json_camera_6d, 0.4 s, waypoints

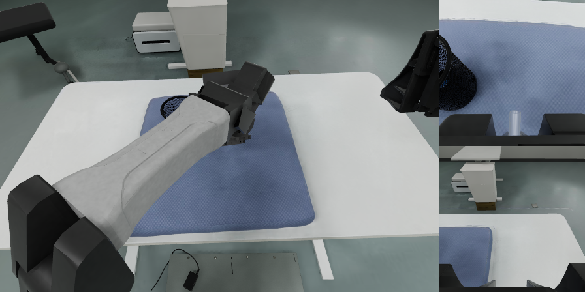R 292 -84 356, -1 -48 88, 100 -4 -1, 40. L 19 -15 560, -9 -8 99, 99 -13 8, 12. Camera 487, -2 -60 -80
{"right": {"position": [0.292, -0.084, 0.356], "rotation": [-0.037, -0.878, -0.478, 0.999, -0.036, -0.010], "gripper": 0.040}, "left": {"position": [0.019, -0.015, 0.560], "rotation": [-0.123, -0.988, -0.090, 0.988, -0.130, 0.078], "gripper": 0.012}}

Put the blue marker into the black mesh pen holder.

{"right": {"position": [0.299, -0.076, 0.362], "rotation": [-0.039, -0.887, -0.460, 0.999, -0.048, 0.007], "gripper": 0.040}, "left": {"position": [0.014, -0.017, 0.597], "rotation": [-0.145, -0.985, -0.094, 0.982, -0.155, 0.104], "gripper": 0.000}}
